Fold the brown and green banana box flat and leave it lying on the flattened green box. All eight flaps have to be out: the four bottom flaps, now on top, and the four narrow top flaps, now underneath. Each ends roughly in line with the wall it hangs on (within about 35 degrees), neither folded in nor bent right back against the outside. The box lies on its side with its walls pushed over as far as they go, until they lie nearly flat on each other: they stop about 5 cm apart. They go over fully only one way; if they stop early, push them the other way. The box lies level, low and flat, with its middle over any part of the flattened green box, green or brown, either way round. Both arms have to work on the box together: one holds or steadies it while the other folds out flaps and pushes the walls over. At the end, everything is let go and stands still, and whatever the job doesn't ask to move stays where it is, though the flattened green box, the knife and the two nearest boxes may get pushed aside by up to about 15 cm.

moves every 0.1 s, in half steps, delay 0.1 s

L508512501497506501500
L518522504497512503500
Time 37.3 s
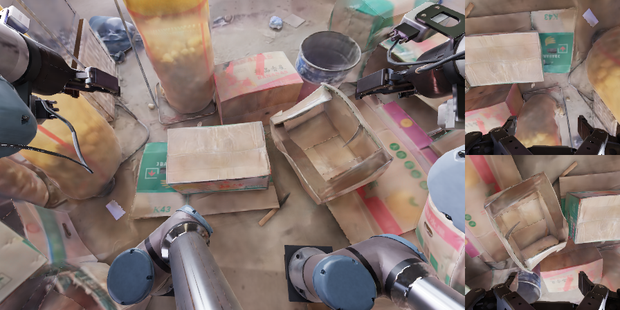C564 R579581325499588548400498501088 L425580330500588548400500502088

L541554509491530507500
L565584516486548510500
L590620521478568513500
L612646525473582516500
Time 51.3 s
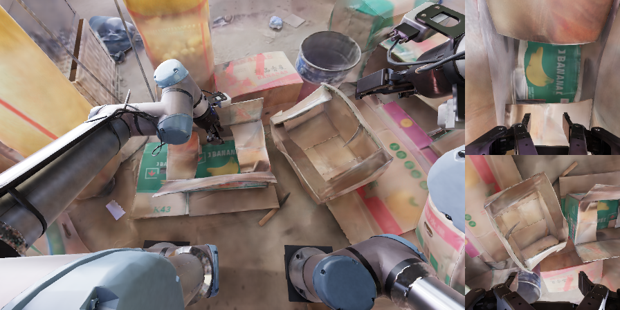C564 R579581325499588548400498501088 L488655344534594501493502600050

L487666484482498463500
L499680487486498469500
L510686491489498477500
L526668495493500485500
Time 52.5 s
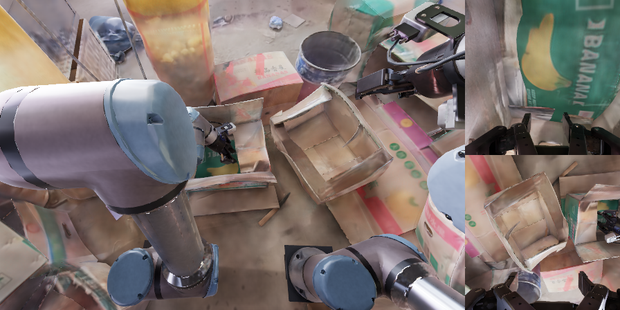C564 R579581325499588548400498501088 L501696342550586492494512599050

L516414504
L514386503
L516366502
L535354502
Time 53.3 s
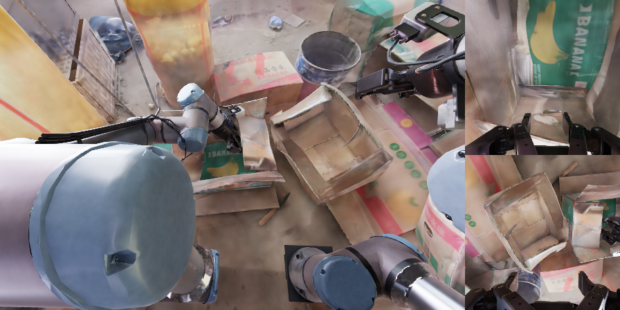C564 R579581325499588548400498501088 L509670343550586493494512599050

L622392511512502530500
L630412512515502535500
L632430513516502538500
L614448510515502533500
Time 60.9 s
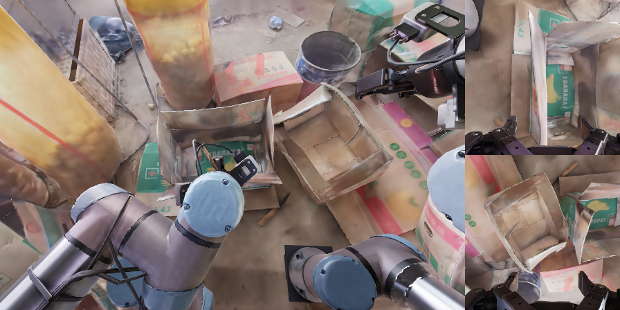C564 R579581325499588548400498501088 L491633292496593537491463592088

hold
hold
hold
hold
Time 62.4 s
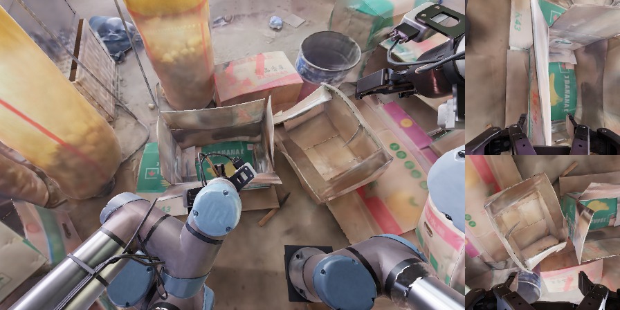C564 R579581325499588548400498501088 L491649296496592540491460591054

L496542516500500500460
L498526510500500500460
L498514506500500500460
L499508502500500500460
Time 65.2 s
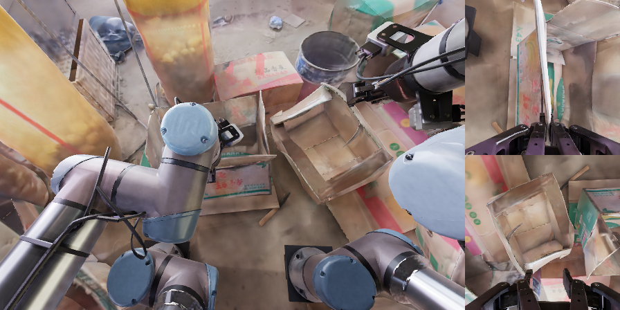C564 R576588328506589545400508496048 L483632307497597524489476596005

R422694554479438390460 L378376553455470490495
R421670552486432382460 L364416545460458487495
R421644547495426376472 L353450539462448488495
R421604547504422375486 L374478541468444488495
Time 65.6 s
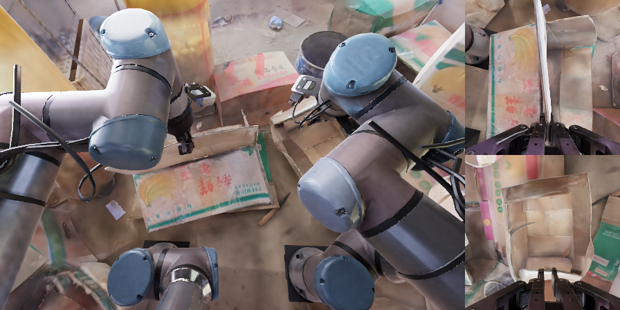C564 R567614335536584540418549470011 L468614315500600502476498597005

R421574547510420376492 L396498545473442488495
R416538548516418378500 L447512555476444489495
R412514548522416378500 L488520568479444488495
R403490547525414381500 L525526577481448489495
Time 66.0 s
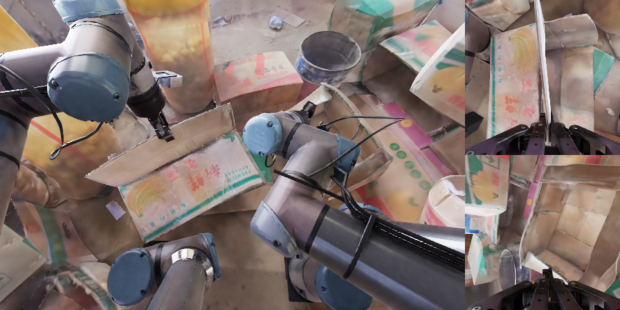C564 R558625341558557558467581452000 L455614320506599490454512588005

R396472545527414382500 L549530586483450489495
R387462541527412382500 L535536590485458490495
R380458536525412381500 L516540594488464491495
R374464530521412382500 L481538597491474495495
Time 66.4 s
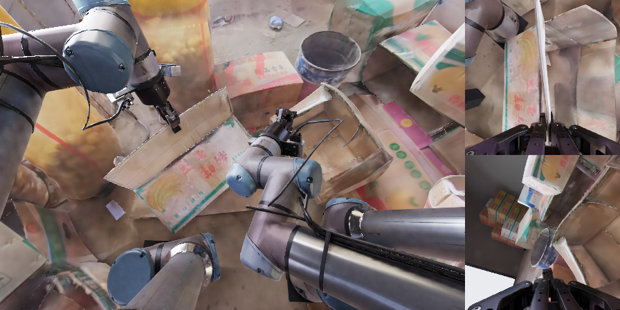C564 R547622347553521582527588460000 L458618330514598484438521575005

R371472525517412380500 L452536600495482496495
R371500514510410382500 L428532601498488499495
R372526506501410383500 L414528600500494500495
R379572491489410385500 L411528597
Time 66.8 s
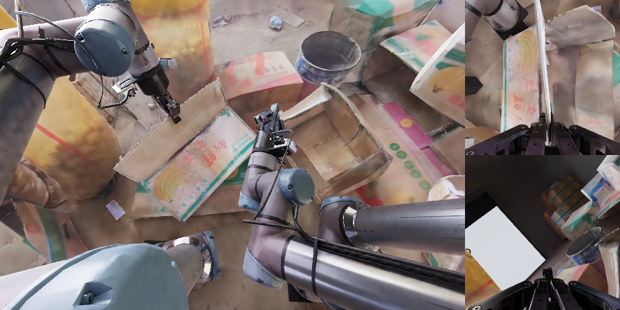C564 R534617350527496596571568483000 L456622340517597483432524569005

R389610478480410388500 L408528592503498503495
R398660458468412396500 L415526584
R407698440459414404500 L420526577505500504495
R406724425459420421500 L429526570505500504495
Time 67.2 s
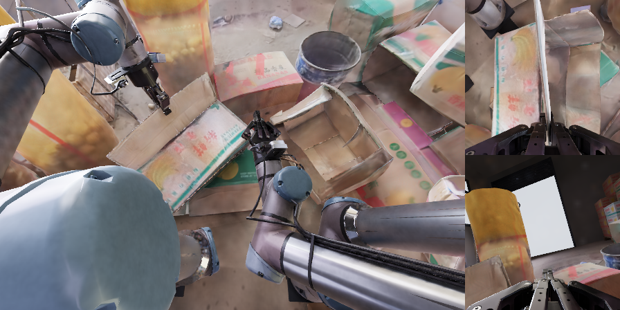C564 R518628349483499598596521517000 L444626353517597483431524568005

R406738414458426435500 L436526564505500504495
R400738407466432453500 L443524556
R393736403472438466500 L450522550
R393716403482444480500 L457520542
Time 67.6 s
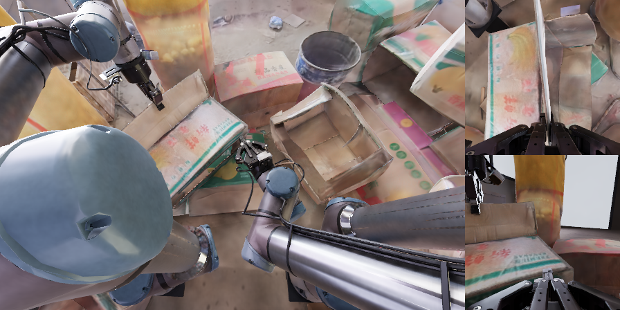C564 R506655340456523587589499546000 L436629360516598485430522568005

R396700401488450491500 L463516535
R410672404494456500500 L474510524
R422650407499460504500 L483506517
R441620416502466507500 L490502509
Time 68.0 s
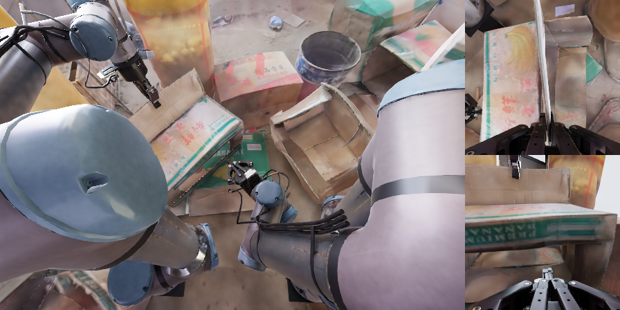C564 R494678330441531575578497562000 L432632364516598485430522568005

R455596426502472507500 L495500507
R470568442502478507500 L497498503
R480548456502484505500
R490530471501490503500
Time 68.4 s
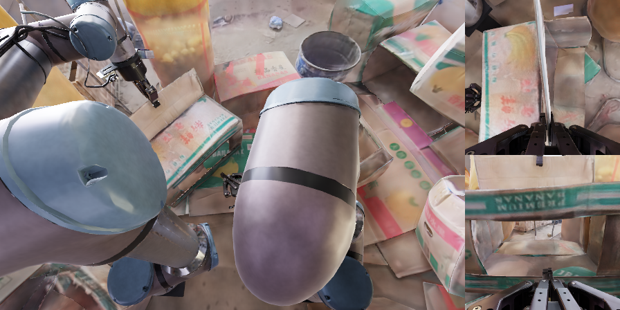C564 R486693320430529565568499573000 L431632365516598486430521568005

R494518483
R497510490
R498504495
R499502497
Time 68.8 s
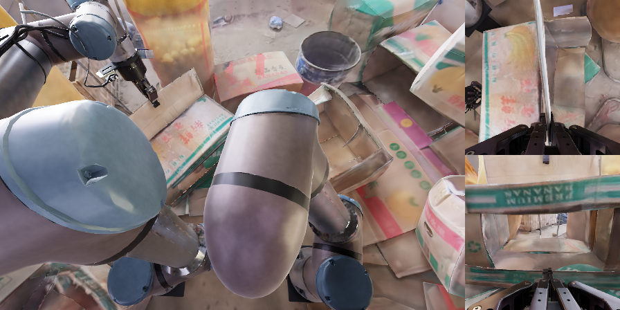C564 R485695317428528563566500575000 L431632365515598486430521568005

hold
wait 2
R496502511499496497500
R489504524496494494500
R469508559488484485500
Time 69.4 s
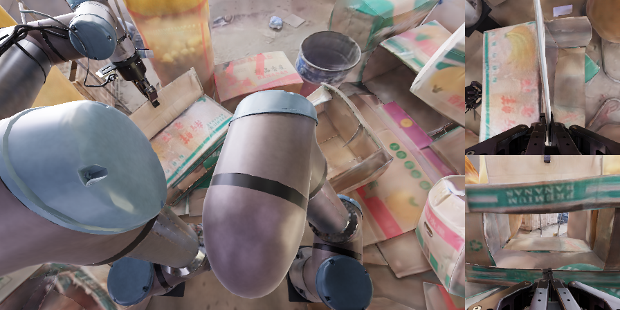C564 R485696317427528563565499576000 L431632365515598486430521568005

R451510591482474479500
R437516617480468473500
R428520635477464470500
R428528629481472476500
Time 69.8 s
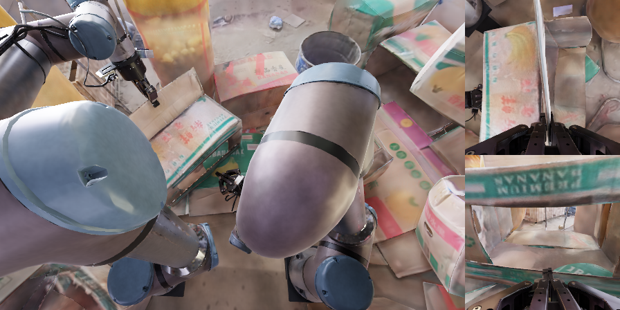C564 R480699325425538554558499582000 L431632365515598486430521568005

R428538618485480482500
R433550601490488488500
R433558588494494493500
R444554571495496496500
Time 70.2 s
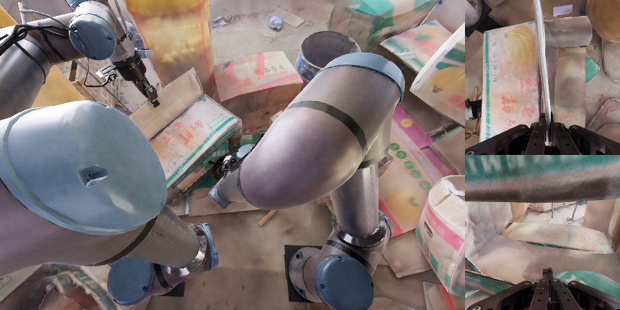C564 R471703340424548543549500587000 L431632365515598486430521568005

R454546555
R473534533496500494500
R491526514494500487500
R508520495489500479500
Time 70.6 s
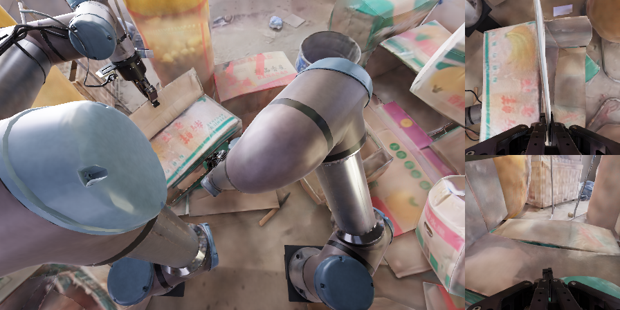C564 R465709346424550542548500588000 L431632365515598486430521568005

R520518482484500473500
R532510467483500470500
R541498458483500470500
R549494450483500470500
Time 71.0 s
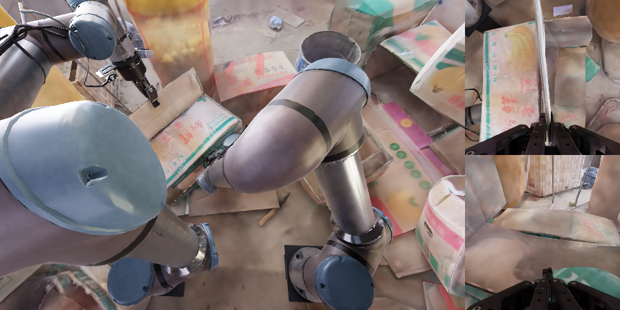C564 R467712345430560539549500587000 L431632365515598486430521568005

R555492444485500471500
R555496444488500476500
R556500442489500479500
R554512446492500486500
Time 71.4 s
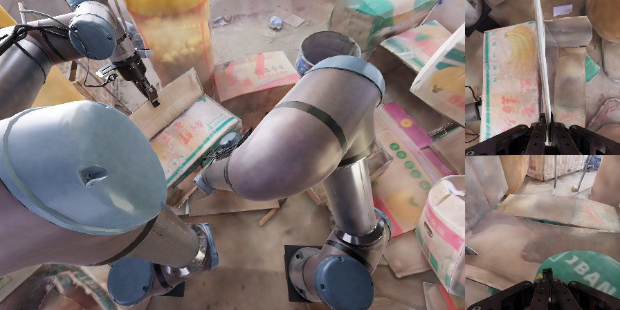C564 R473712338438571534549500587000 L431632365515598486430521568005

R551522449495500492500
R544510457501500503500
R537496463507500511500
R533456469516502527500
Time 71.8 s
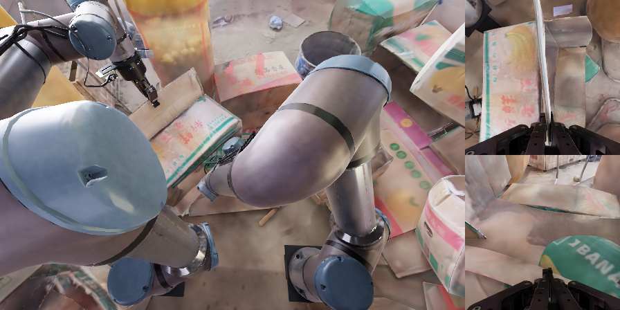C564 R479714332441574533548500588000 L431632365515598486430521568005

R530422471524502543500
R521404478535504560500
R514396484544506572500
R508396490552510583500
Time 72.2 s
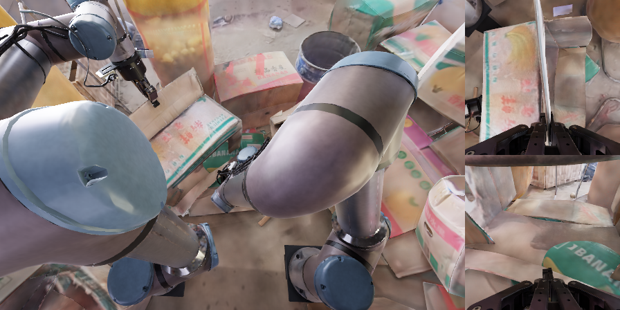C564 R483707328431560539549500587000 L431632365515598486430521568005

R504400495555510589500
R502420494546510572500
R502418494547510575500
R504416495548510578500
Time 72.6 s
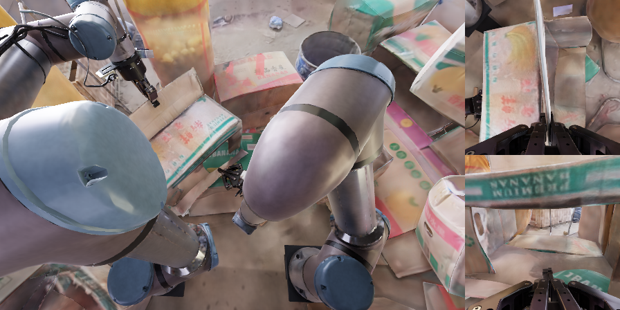C564 R483697328418527551553498585000 L431632365515598486430521568005

R495418502545510574500
R487422512543508569500
R463426537536506558500
R442432559529504547500
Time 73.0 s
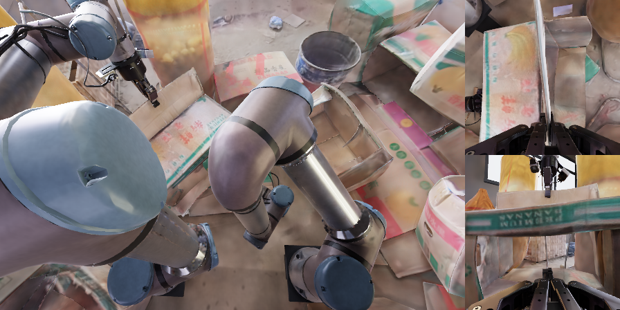C564 R482688328418492556556499583000 L431632365515598486430521568005

R427438575523502536500
R417442586519502530500
R430442574513500522500
R444440560509500516500
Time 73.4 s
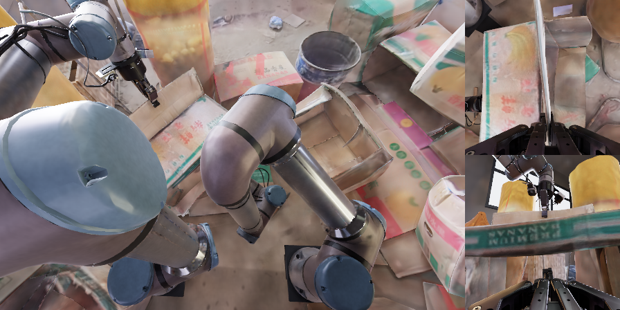C564 R474681336421472555558500582000 L431632365515598486430521568005

R467436537507500509500
R487434519504500506500
R511448493502500501500
R529462473
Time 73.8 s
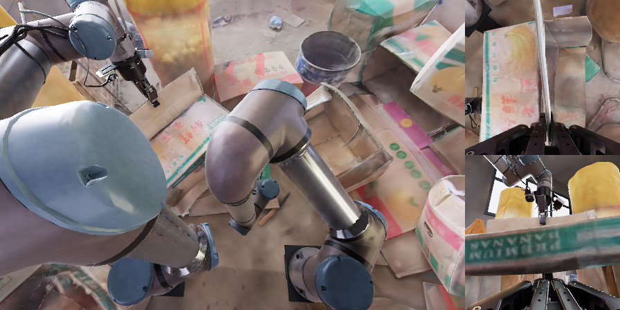C564 R469674341423467554557500582000 L431632365515598486430521568005

R546474455498500495500
R554480447496500494500
R558478442493500491500
R558476441493500491500
